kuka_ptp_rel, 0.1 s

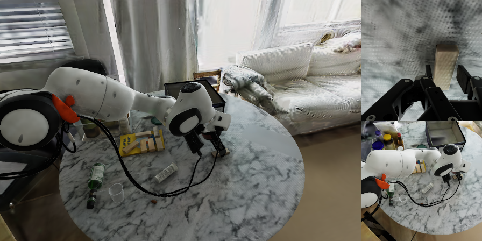R joints -12 69 -16 -55 12 145 11, 808 -327 18, 30 -22 -93, 58 81 -1, 40. Camera 230 -571 602, 65 51 -57, 60 -80 -2

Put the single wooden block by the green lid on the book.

PTP_REL {A1 -0.12, A2 -0.03, A3 0.21, A4 0.00, A5 -0.30, A6 0.02, A7 0.14}
GRIP(39.7)
